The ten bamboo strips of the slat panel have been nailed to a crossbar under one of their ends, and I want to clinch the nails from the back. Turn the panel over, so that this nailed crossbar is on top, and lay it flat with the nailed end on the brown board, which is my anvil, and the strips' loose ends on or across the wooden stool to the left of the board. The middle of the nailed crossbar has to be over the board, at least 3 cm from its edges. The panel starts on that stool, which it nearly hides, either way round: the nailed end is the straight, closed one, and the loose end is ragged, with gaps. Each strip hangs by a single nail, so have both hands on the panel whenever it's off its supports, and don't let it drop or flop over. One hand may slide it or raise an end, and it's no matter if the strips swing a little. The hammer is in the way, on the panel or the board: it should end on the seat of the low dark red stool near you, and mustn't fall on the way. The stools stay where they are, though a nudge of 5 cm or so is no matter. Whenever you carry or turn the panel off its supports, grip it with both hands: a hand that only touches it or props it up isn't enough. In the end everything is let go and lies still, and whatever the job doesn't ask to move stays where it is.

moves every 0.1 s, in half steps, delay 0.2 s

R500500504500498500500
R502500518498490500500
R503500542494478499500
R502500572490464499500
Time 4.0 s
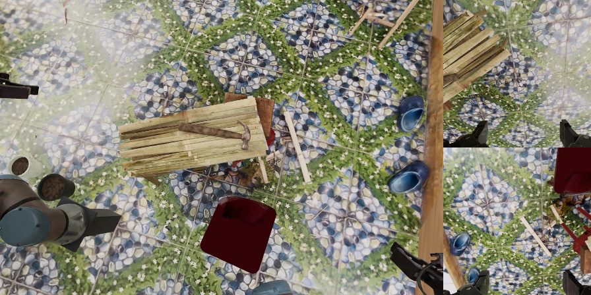C574 R604639229516589542408499539087 L368634332519587546408499540087

R500506609486448498500
R490516646481434496500
R477532686477420495500
R453552723475410493500
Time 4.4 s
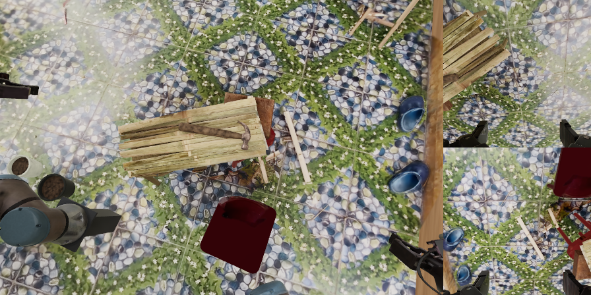C574 R604639237511591540404500527087 L368634332519587546408499540087

R421576759473400491500
R429566709479420492500
R395590727479414490500
R354616740479408488500
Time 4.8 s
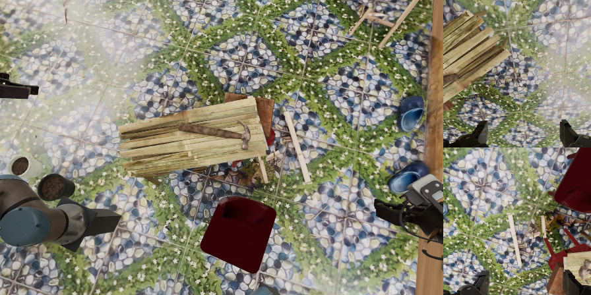C574 R600644261500594533400503491087 L368634332519587546408499540087

R373598692483428490500
R327626711481418488500
R364598652487440491500
R314628670485428490500
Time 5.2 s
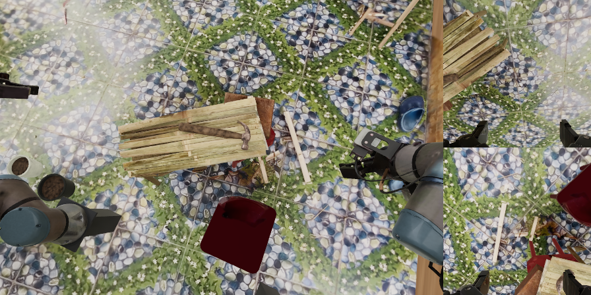C574 R586656287494597523410505457087 L368634332519587546408499540087

R353600625489446491500
R299636642487432489500
R341606605489448491500
R290640614487436489500
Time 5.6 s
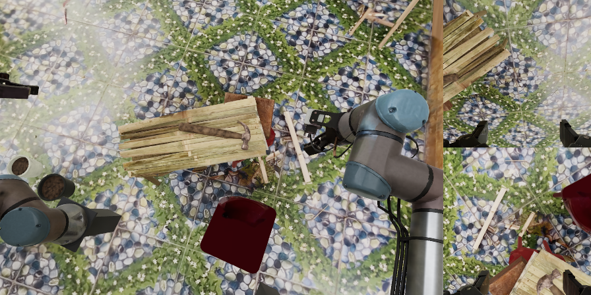C574 R567669306492599515425505434087 L368634332519587546408499540087

R334610583491452491500
R288640586489442489500
R336608563493456491500
R297634559491446491500
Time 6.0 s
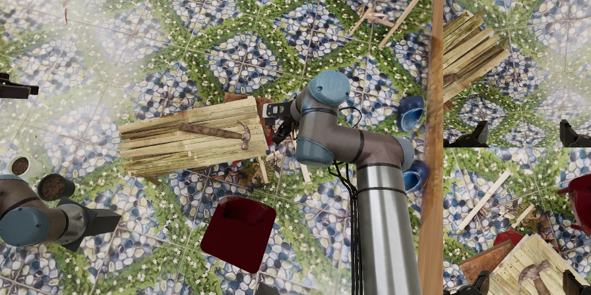C574 R548682318493599509441503420087 L368634332519587546408499540087

R276648550491442489500
R317622537493454491500
R314624525493454491500
R335612515493460493500
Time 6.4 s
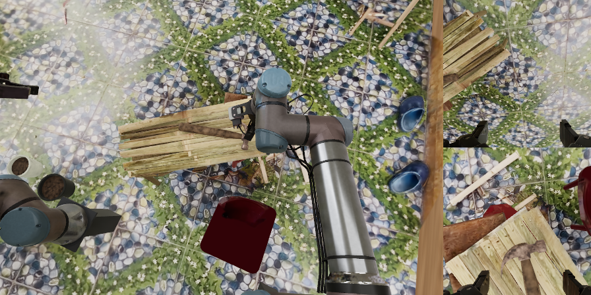C574 R522700327496600504462502408087 L368634332519587546408499540087

R364592509495468494500
R404564505498476496500
R442540503498486496500
R468522502500492498500
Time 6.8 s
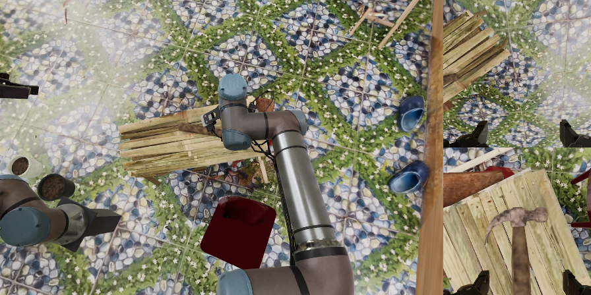C574 R502713329499600500478500403087 L368634332519587546408499540087

R484510502
R492504501
R496502502
hold
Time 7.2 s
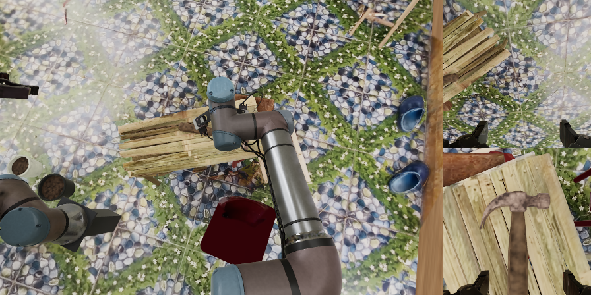C574 R497717329500600500482500402087 L368634332519587546408499540087

hold
hold
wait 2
R502512502500500500478 L500500500500500500460
R503522506500500500478 L500500500500500500460
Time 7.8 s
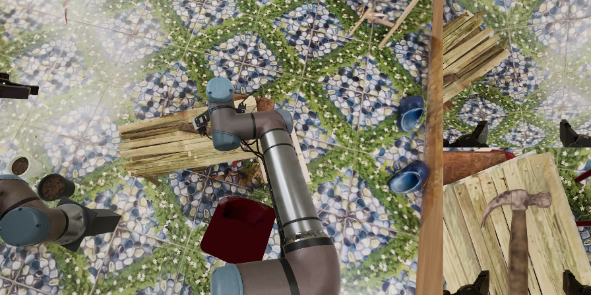C574 R497717330500600500483500402087 L368634332519587546408499540087

R503534508500500500478 L500500500500500500460
R505542509
R505548509498500500487 L500500500500500500469
R505540506 L500500500500500500484
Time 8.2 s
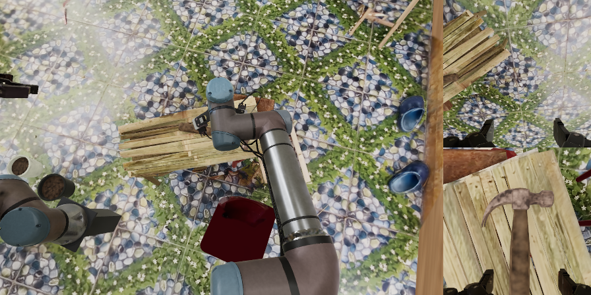C574 R497719330500600500483500401072 L368634332519587546408499540067

R504540504
R504540502
R502544500
R502550500
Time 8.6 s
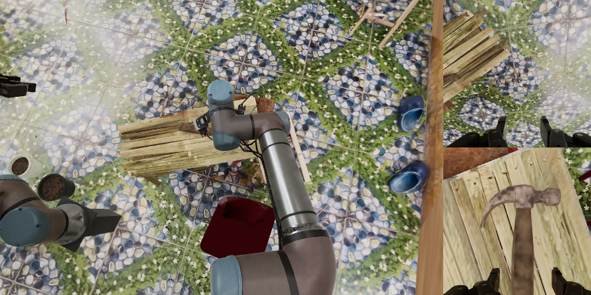C574 R497723331500600500483500401066 L368634332519587546408499540045

R502552498
R502552498
R502542498
R502538498
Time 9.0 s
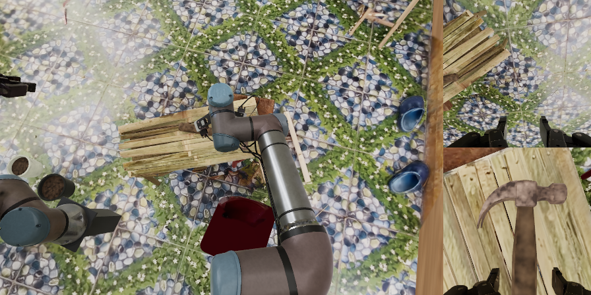C574 R497729332500600500483500401066 L368634332519587546408499540044

R502536498
R502528498
R502520498
R502510498500500500460
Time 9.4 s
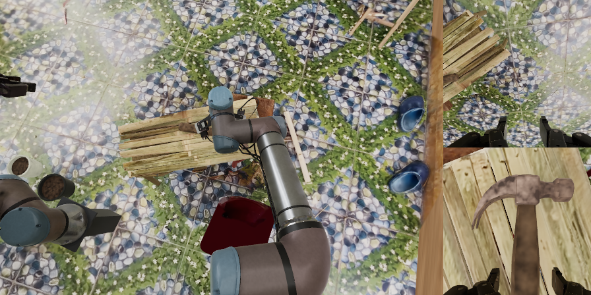C574 R497733332500600500483500401066 L368634332519587546408499540044

R502504498500500500460
R502498498500500500460
R502494498
R502490498500500500460
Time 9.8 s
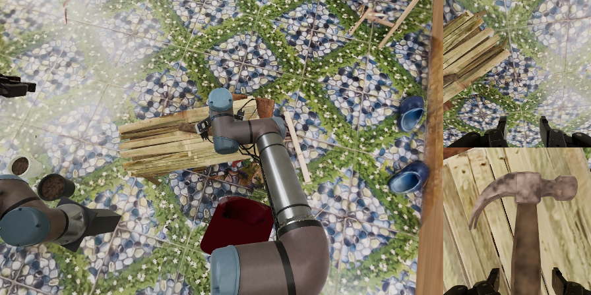C574 R497735332500600500483500401061 L368634332519587546408499540044

R502488498500500500460
R502488498500500500464
R502488500500500500463
R502478500500500500463
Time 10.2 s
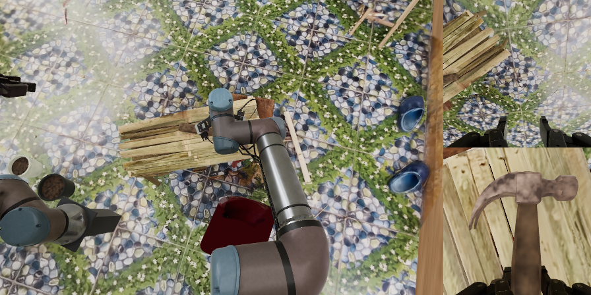C574 R497735331500600500483500401037 L368634332519587546408499540044

R502466500
R502456502
R502448504
R500446502
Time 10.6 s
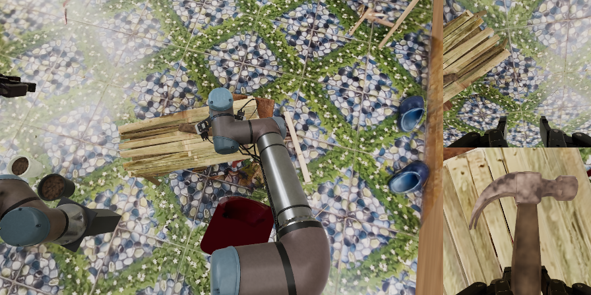C574 R497734331500600499483499401037 L368634332519587546408499540044

R500444502
R500444502
R500450502
R500454502
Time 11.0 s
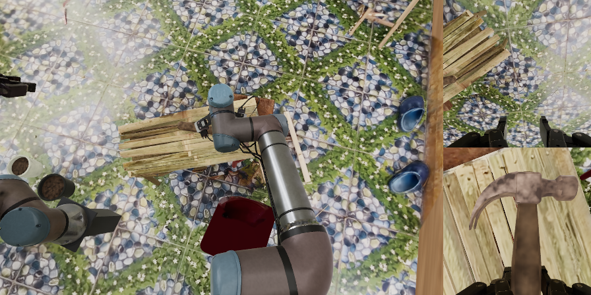C574 R497728331500600499483499401037 L368634332519587546408499540044

R500456502
R500460502
R500462502
R500464502
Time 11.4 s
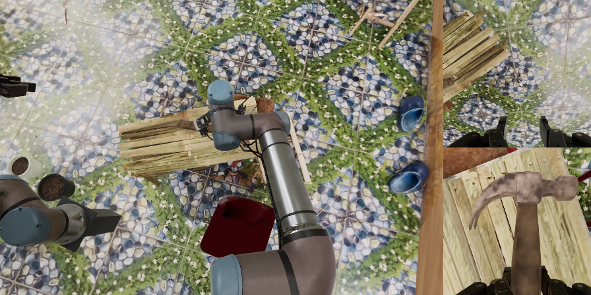C574 R497723331500600499483499401037 L368634332519587546408499540044

R500466502
R500468502
R500470502
R500474502
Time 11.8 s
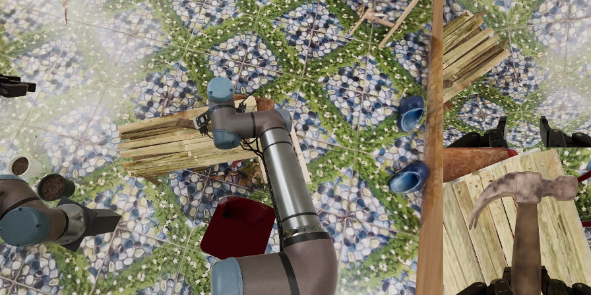C574 R497720331500600499483499401037 L368634332519587546408499540044

R500476502
R500478502
R500478502
R500480502
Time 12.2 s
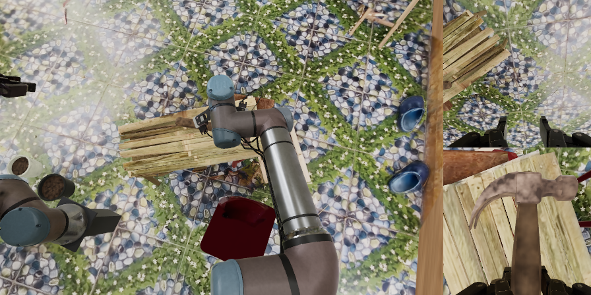C574 R497717331500600499483499401037 L368634332519587546408499540044

R500480502
R500482502
R500482502
R500484502
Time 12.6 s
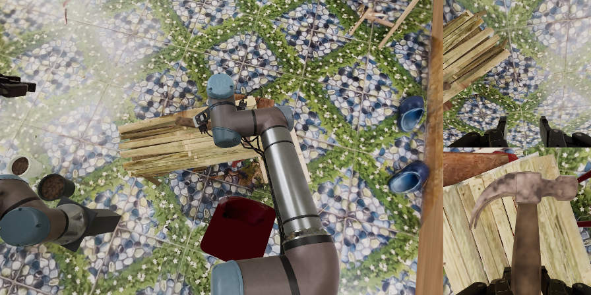C574 R497716331500600499483499401037 L368634332519587546408499540044

R500484502
R500484502
R500484502
R500484502
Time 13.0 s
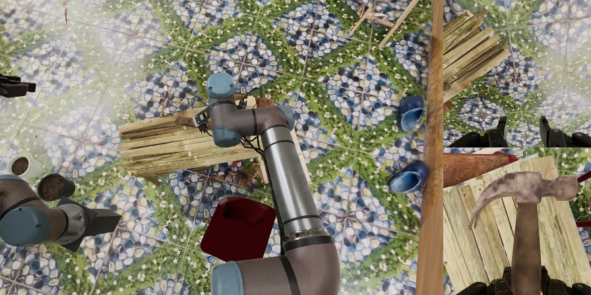C574 R497714331500600499483499401037 L368634332519587546408499540044

R500484502
R500484502
R500484502
R500486502
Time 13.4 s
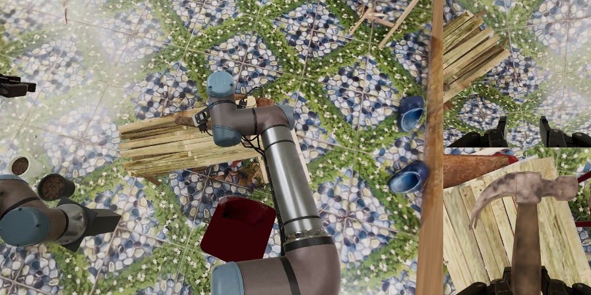C574 R497714331500600499483499401037 L368634332519587546408499540044

R500488502
R500490502
R500492502
R500494502
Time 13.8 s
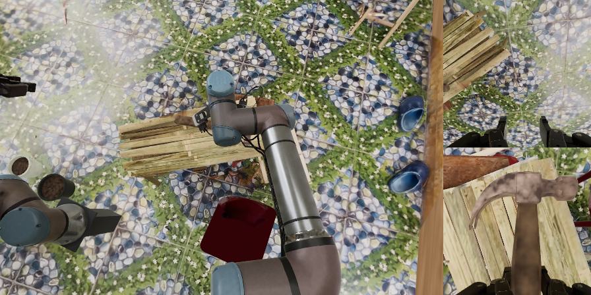C574 R497713331500600499483499401037 L368634332519587546408499540044

R500496502
hold
hold
hold
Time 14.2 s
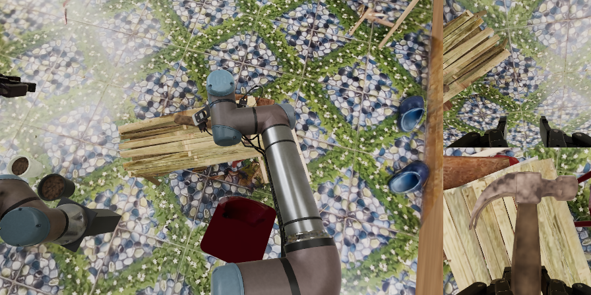C574 R497712331500600500483500401037 L368634332519587546408499540044

hold
R502502496
R504508485500498500490
R507516469500492500490
R512528444500488500490
R515538420500480500490
R520548395500476500490
R523558369500470500490
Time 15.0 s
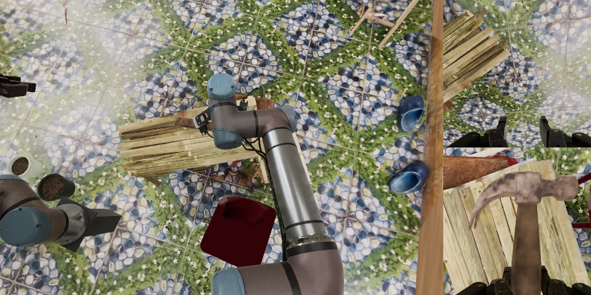C574 R498713328500600500485500401037 L368634332519587546408499540044

R529566344500466500490
R532574319500464500490
R533580297500460500490
R535582277500458500490
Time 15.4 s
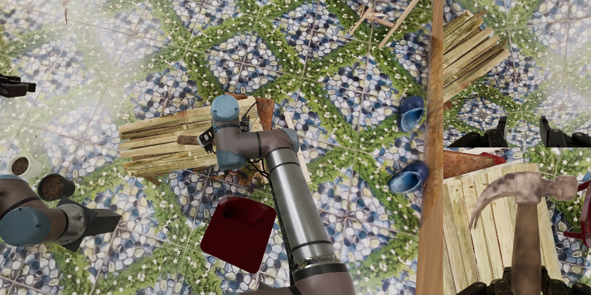C574 R501719314500600500497500400037 L368634332519587546408499540044

R535584261500458500490
R527566310500468500490
R528564304500468500490
R527564298498468500490
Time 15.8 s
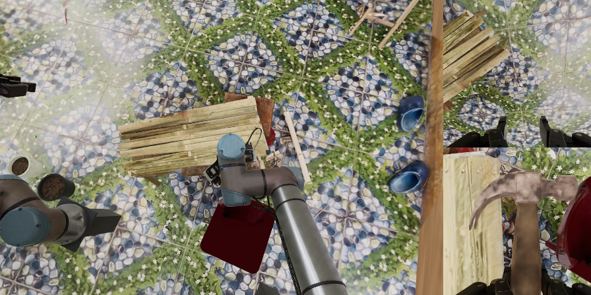C574 R505728289500600500513500401037 L368634332519587546408499540044

R527566280498466500490
R528568267498464500490
R526564270500466500490
R524558284500468500490
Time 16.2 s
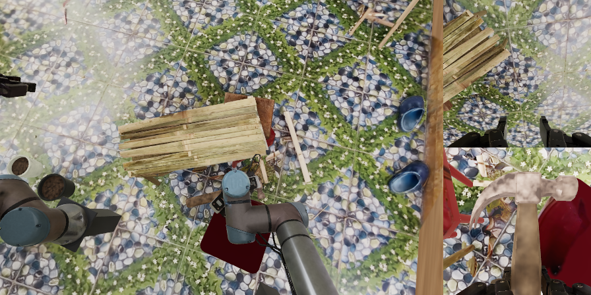C574 R508735265500600500527500404037 L368634332519587546408499540044

R521550310500472500490
R516540343500478500490
R513530384500484500490
R508520425500490500490
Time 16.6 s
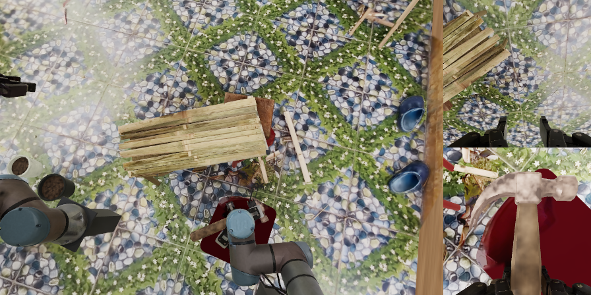C574 R511742242500600500538500408037 L368634332519587546408499540044

R505512455500494500490
R503508475
R502506486
R501504492
